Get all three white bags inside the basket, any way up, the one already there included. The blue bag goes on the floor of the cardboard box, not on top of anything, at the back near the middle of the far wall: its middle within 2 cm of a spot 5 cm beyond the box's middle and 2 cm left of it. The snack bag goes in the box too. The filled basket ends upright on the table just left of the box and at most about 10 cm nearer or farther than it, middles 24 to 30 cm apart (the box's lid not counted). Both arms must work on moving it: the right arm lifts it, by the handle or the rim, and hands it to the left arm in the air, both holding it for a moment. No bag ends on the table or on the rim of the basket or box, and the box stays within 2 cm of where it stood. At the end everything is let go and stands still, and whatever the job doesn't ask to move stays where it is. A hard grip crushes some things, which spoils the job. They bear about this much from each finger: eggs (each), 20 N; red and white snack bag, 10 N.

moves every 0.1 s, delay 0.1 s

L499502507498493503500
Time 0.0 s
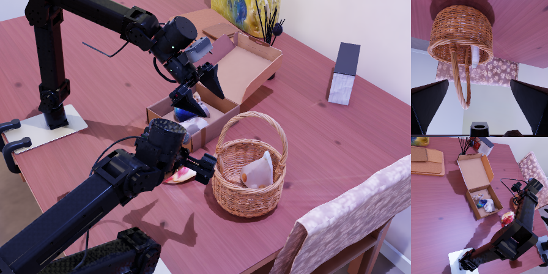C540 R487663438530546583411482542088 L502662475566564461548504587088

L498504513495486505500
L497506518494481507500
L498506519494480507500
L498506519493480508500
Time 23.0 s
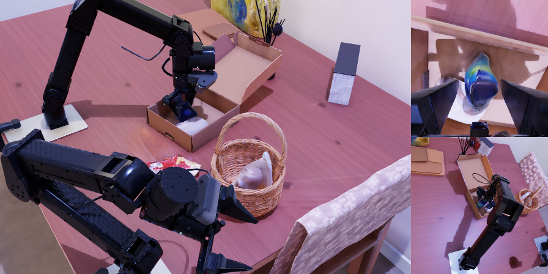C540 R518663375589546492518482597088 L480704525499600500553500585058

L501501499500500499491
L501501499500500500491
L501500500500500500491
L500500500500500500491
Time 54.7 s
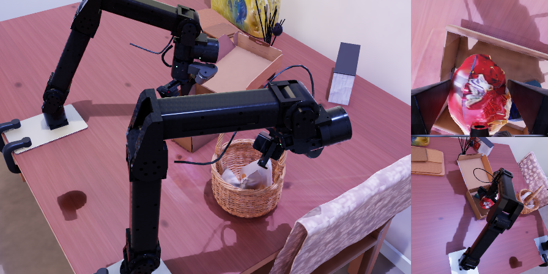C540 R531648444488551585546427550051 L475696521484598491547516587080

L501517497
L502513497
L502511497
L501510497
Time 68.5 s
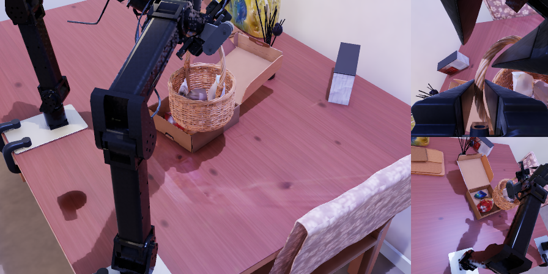C540 R503625499538553575565427519045 L498630505586551501465560428014

R495500491 L501494499
R491493483 L501496500
R489485474 L500498500
R488482470
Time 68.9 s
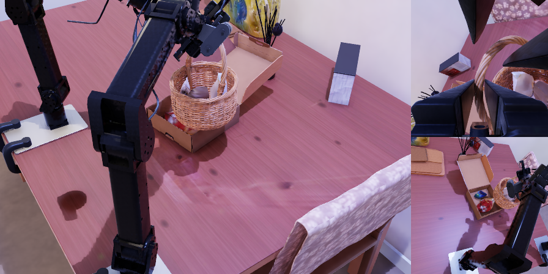C540 R501624495538555575566427520045 L499628505587550501466560428014

R493489480
R497492481
R499494480
R498492478
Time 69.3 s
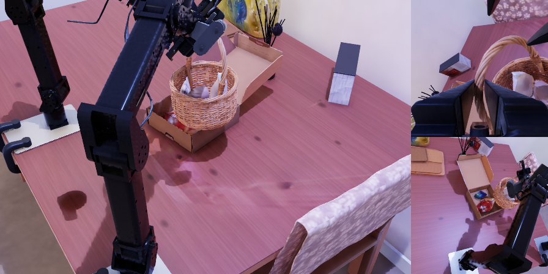C540 R499619487538555575566427520045 L499628505587549501466560428014

R498494481
R498499488
R498499490
R498499491
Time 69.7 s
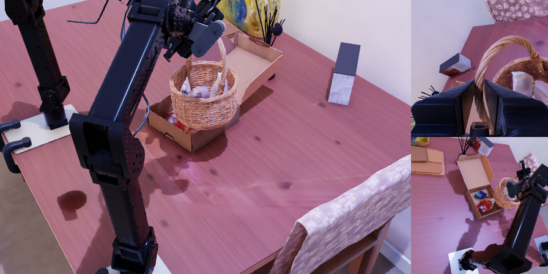C540 R498616480538554575566427519045 L499628505587549501466560428014

R499498491
R499498491
R499499492
R499498492
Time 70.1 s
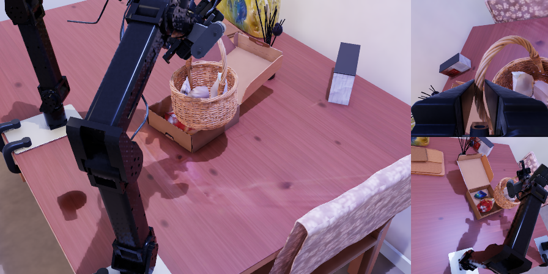C540 R498615477538555575566428519045 L499628505587549501466560428014

R499499492
R499500495
R499501498
hold
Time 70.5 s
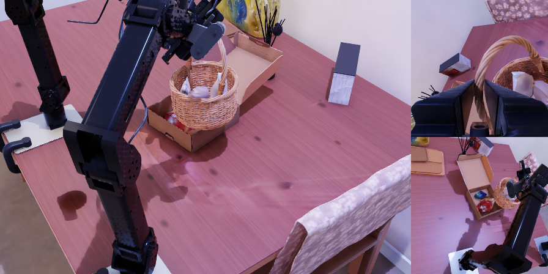C540 R498614475538554575566428519045 L499628505587549501466560428014

hold
L494500508500499500490
L487500516500498500490
L481500526501497500490
L478501529501496501490
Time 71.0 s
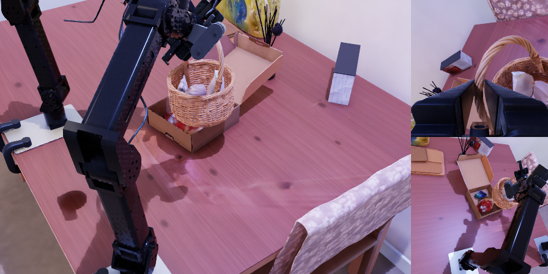C540 R498615475538555575566428520045 L496628509587549502468560427014

L484502520
L484503519501498502490
L480503523501499501490
L478502525501498502490
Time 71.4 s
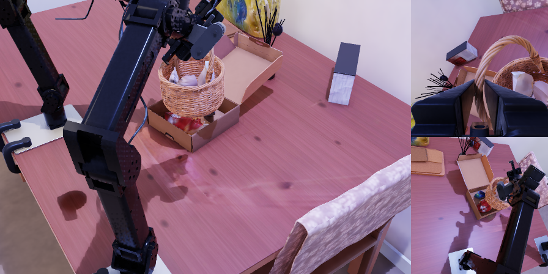C540 R498615475538555575566427520045 L489628518587549506471560425014

L479502528501497502490
L479503528501497502490
L479504525
L480505526501499502490
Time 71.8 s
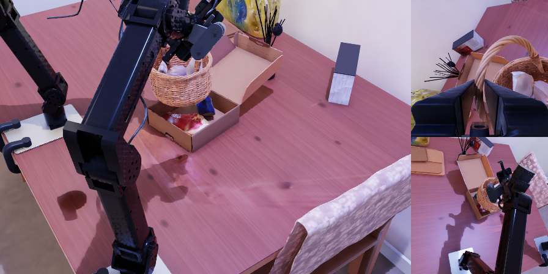C540 R498615475538555575566427520045 L480627530586549511475561424014

L480505527500498501490
L482505525500498502490
L482504526500499502490
L482504528500499501490
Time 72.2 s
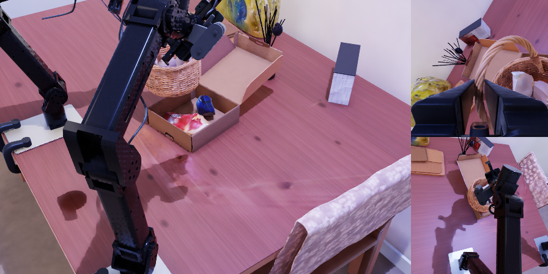C540 R498615475538555575566427520045 L473628542585549516479561423014

L485505523
L487506523500499502490
L486506525500499501490
L488505522
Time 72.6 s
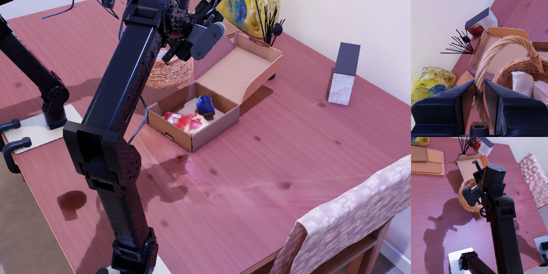C540 R498615475538555575566427520045 L467629553585549520483561423014

L488505524500499501490
L488505526499500501490
L490504523499500501490
L490504524500500501490
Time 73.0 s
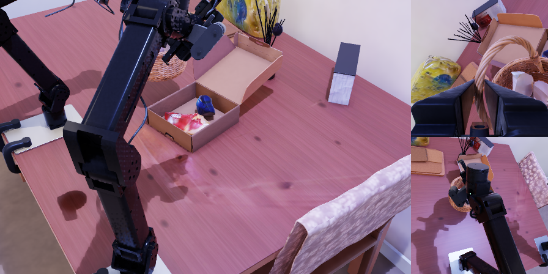C540 R498615475538555575566427520045 L461630565583550525486561422014

L489504525499500500490
L491504521499500500490
L491508522499499500490
L491510525499499499490
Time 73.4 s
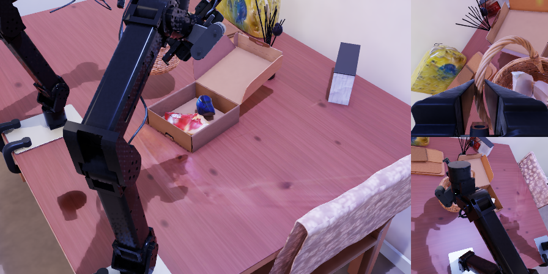C540 R498615475538555575566427520045 L457632576581551529490561422014

L494508518
L496516513
L497524509498503500490
L499530504498503500490
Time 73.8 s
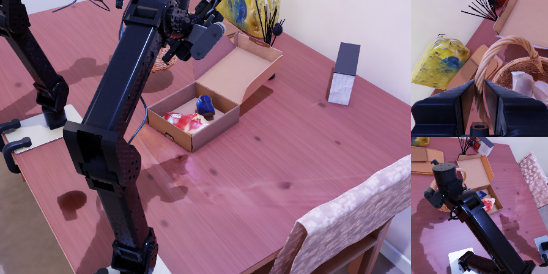C540 R498615475538555575566427520045 L453637585580550532492562422014

L501531500
L503524496500503498490
L503518496500503498490
L503512496500503498490
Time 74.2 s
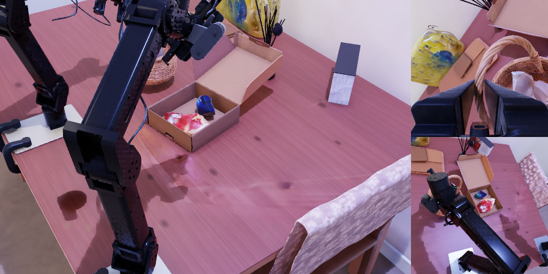C540 R498615475538555575566427520045 L452649586580551531492561421014

L503510496499503499490
L503510496499503499490
L503511496499503499490
L502507495499502499490
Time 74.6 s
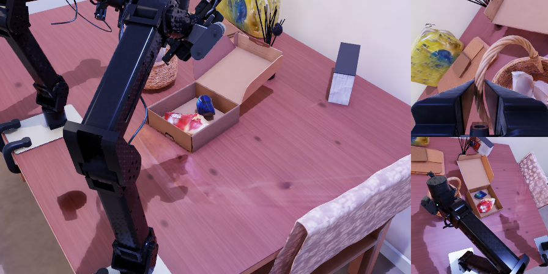C540 R498615475538555575566427520045 L452653587580551532492562422014

L502502495499502499490
L503500496499502499532
L503500496498502499532
L501502496498502500524
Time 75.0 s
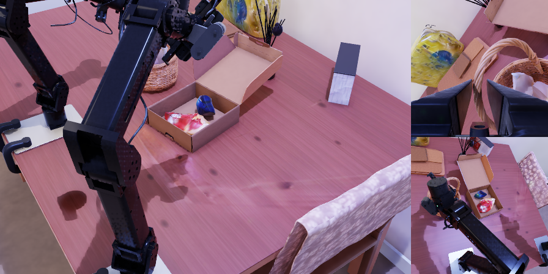C540 R498615475538555575566427520045 L453652586582548532493563423030

L498511496496501503506
L498511497496500503500
L499507498498500502500
L499503499
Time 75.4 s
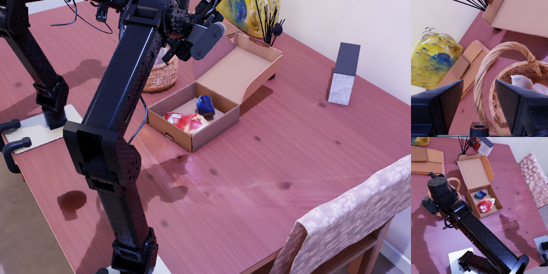C540 R498615475538555575566427520045 L453653585582549530492562422045

L489495496
L478489493
L473479490
L473474488
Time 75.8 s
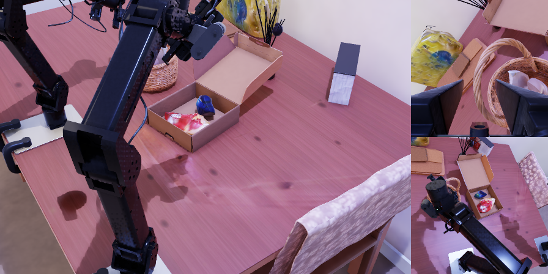C540 R498615475538555575566427520045 L448650584581550531492562422045

L476472488
L479472489
L488484493
L496496495
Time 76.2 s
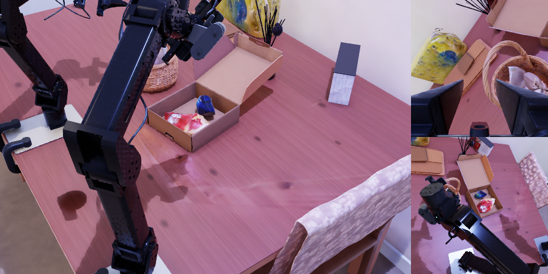C540 R498615475538555575566427520045 L439639581581549531492562422045

L500501498
hold
hold
hold
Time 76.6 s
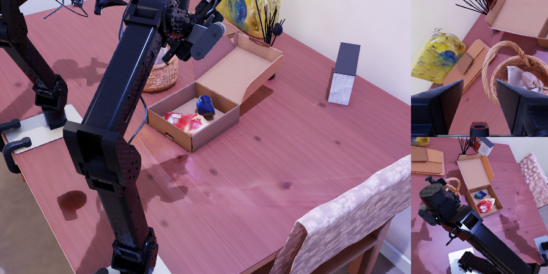C540 R498615475538555575566427520045 L439639580581550530491561422045

hold
hold
hold
hold
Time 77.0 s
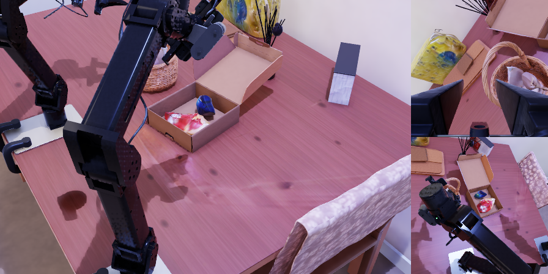C540 R498615475538555575566427520045 L439639580582550530491561422045

hold
hold
hold
hold
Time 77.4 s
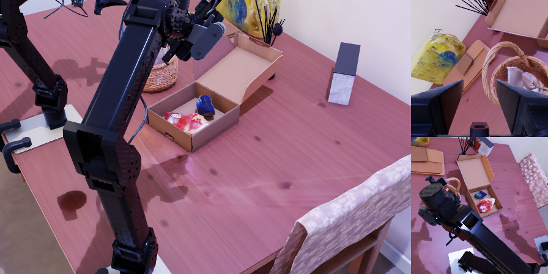C540 R498615475538555575566427520045 L439639580582550530491561422045

hold
hold
hold
hold
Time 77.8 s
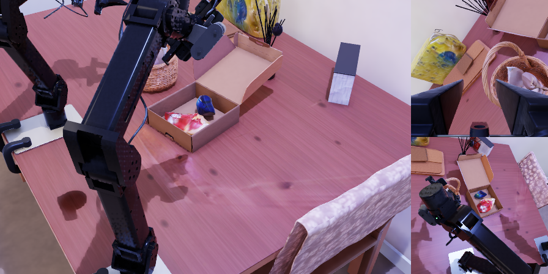C540 R498615475538555575566427520045 L439639580582550530491561422045

done
